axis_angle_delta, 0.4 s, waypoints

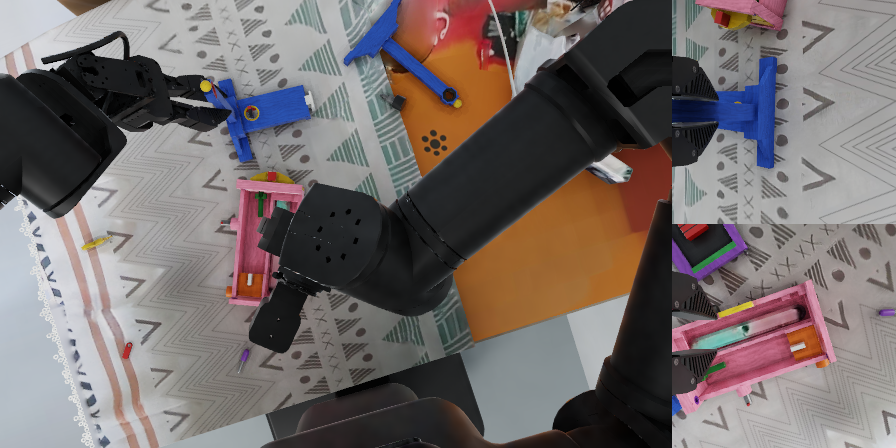R 274 21 119, 7 19 -98, 66 73 18, 29. L 499 60 113, -2 -50 -87, 100 -3 -1, 20. Camera 271 -55 808, -1 -1 -100, -31 -95 1

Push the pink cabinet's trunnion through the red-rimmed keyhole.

right position: -1.5 -0.3 -2.4; rotation: -0.52 0.11 0.85 14.2; gripper: 3.0
left position: -0.1 -0.3 0.0; rotation: -0.51 0.44 -0.74 0.4; gripper: 0.0
